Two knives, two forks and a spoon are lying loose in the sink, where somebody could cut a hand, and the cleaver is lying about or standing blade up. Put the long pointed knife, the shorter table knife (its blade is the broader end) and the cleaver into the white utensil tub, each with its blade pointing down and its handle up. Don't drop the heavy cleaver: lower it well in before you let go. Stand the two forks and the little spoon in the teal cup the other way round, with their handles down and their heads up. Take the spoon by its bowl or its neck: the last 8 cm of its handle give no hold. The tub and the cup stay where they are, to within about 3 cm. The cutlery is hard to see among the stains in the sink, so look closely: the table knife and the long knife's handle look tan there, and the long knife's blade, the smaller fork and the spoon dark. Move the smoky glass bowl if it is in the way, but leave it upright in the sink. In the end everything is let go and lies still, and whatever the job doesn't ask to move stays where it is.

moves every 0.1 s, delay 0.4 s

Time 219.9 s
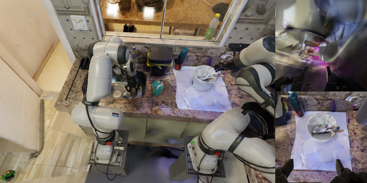C555 R623671411503589545600500493089e655643271 L488788447516587453595500532043e461635408

L509506503500504499500
L505503502
L500501502
L498498501
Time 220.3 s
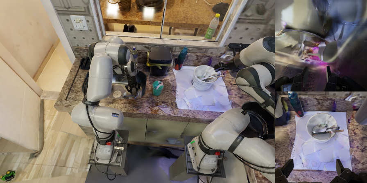C555 R623671411503589545600500493089e655643271 L490789447514587452596501529043e462636409

L497497500
L497497499
L498497499
L499497498
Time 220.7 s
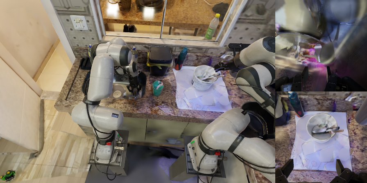C555 R623671411503589545600500493089e655643271 L492791448513587452596501528043e463638409

L500497498
L501497498
L501498498
L501498498
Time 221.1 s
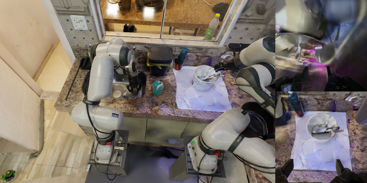C555 R623671411503589545600500493089e655643271 L491791449513587452596500527043e463638409

L502505497
L502512497
L502518497
L502523499
L502531500
L503538503
L504541506
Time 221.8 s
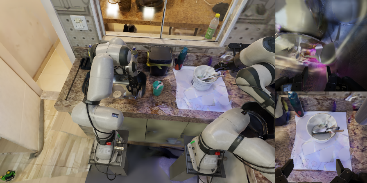C555 R623671411503589545600500493089e655643271 L491791448513586451596500527043e463639410

L505541507502498499500
L505537508
L506533509
L506527510
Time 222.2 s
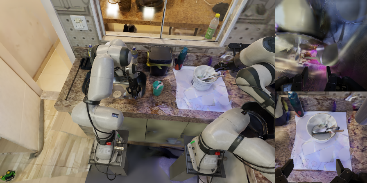C555 R623671411503589545600500493089e655643271 L490796446513586450596501527043e463641411

L506523510
L506519509
L506517509
L506515508
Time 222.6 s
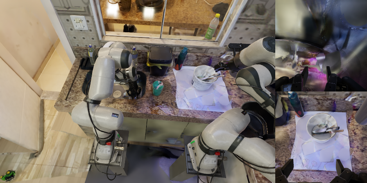C555 R623671411503589545600500493089e655643271 L490803445513586450596501527043e463647413

L506514508
L505513507502498500460
L505513507502498500460
L505512507502498500462
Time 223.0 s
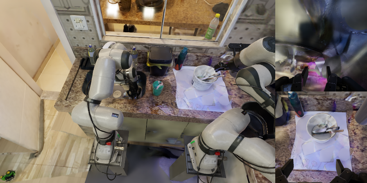C555 R623671411503589545600500493089e655643271 L490806446513586450596501527043e463649414

L505512507502498500472
L505511506502499500483
L503509504501499500493
L501505502
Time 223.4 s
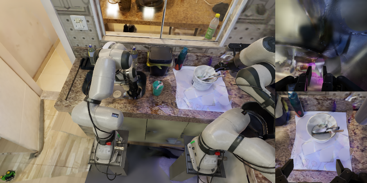C555 R623671411503589545600500493089e655643271 L491806446514586450596501527023e464650414

L499504501
L498504500
L498504500
L498504500
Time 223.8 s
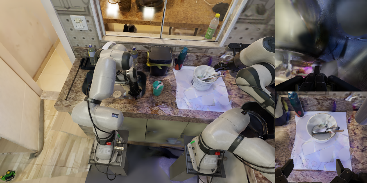C555 R623671411503589545600500493089e655643271 L492808447515586452596500529000e464652414

L498504500
L498504500
L498497500
L498491500
L498471500
L498452499
L498441498
L496435493
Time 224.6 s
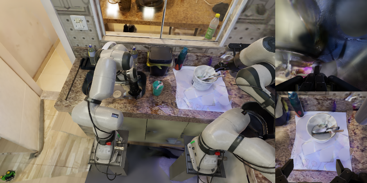C555 R623671411503589545600500493089e655643271 L492808448515586452596500529000e465651414

L495447489e491455484
L494462485e492466487
L493476483
L493484483497500501500
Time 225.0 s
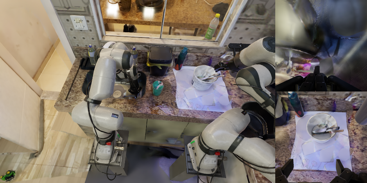C555 R623671411503589545600500493089e655643271 L493800451515587454596499529000e465647412

L494486484497500501500
L494486487
L495486490
L496487493
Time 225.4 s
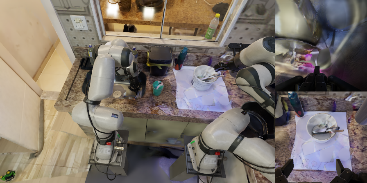C555 R623671411503589545600500493089e655643271 L493794451515587454596499529000e464641410

L497491496
L498496498
hold
L501504500
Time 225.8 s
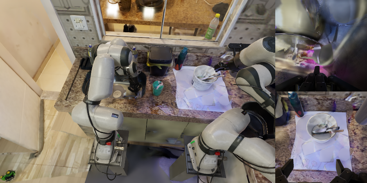C555 R623671411503589545600500493089e655643271 L492792448515587452596499529000e464639410

L501504501
L501504502
L500504503
L500504503
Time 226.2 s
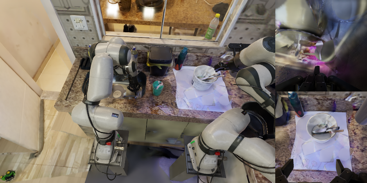C555 R623671411503589545600500493089e655643271 L492789447515586452596500529000e463636409

L500504503
L500504503
L501504503
L501503504
L501502504
L500501503
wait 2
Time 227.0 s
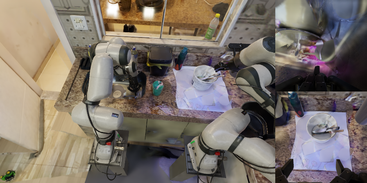C555 R623671411503589545600500493089e655643271 L492790447515586451596500529000e463637409

hold
hold
L500505500500500500536
L500510500500500500536
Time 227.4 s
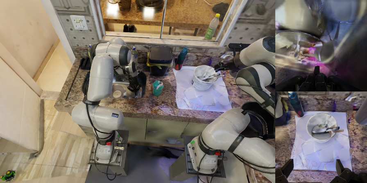C555 R623671411503589545600500493089e655643271 L492790448515586452596500529000e463638409

L500521501500500500532
L501530501500500500522
L501527502501500500512
L501528503
L502526504
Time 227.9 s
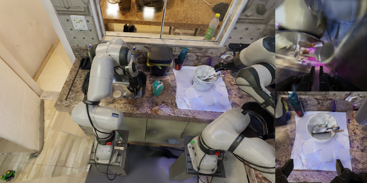C555 R623671411503589545600500493089e655643271 L492791447515586451596500529019e463639410

L502523504
L502521504
L502518504
L502515504
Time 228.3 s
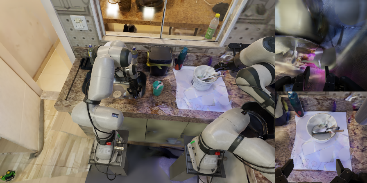C555 R623671411503589545600500493089e655643271 L492799447515586451596500530036e463644412

L502512503
L502511503
L502511503
L502510503
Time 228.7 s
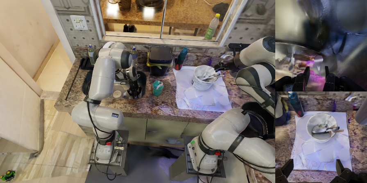C555 R623671411503589545600500493089e655643271 L492804447515586451595501530036e463648413

L502509503
L502508502
L502506502
L502504502
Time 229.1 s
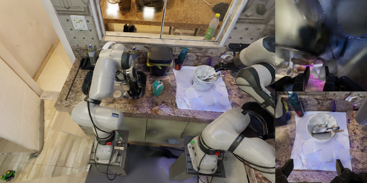C555 R623671411503589545600500493089e655643271 L492807447515586451595501530036e464651414

L502503502
L501502502
L501502502
L501502501
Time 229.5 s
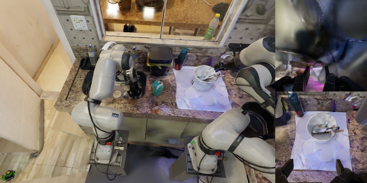C555 R623671411503589545600500493089e655643271 L492809448515586451595501530036e464653415

hold
hold
hold
hold
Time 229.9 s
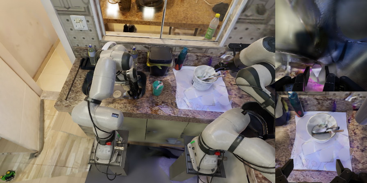C555 R623671411503589545600500493089e655643271 L492809448515586452595500530036e464653415

L499501499500500500495
L498502499500500500495
L498502499
L497502498
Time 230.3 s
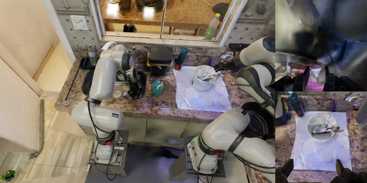C555 R623671411503589545600500493089e655643271 L493809448515586452596500529036e464653414

L497502498500499500469
L497502498500499500469
L498503498500499500473
L498503497499499500479
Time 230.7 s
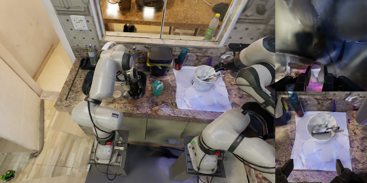C555 R623671411503589545600500493089e655643271 L493809448514587452596500528031e464653414

L498503497499499500479
L498503497499499500479
L498503497
L498503497
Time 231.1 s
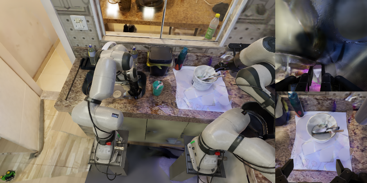C555 R623671411503589545600500493089e655643271 L492809449514587452596500529021e464652414

L498503497
L498503497
L498496497
L498490497
L498470497
L498451497
L499440497
L501432496
L502443493
L501458490
L501472489
L501481488497498500490
L502484490497498500490
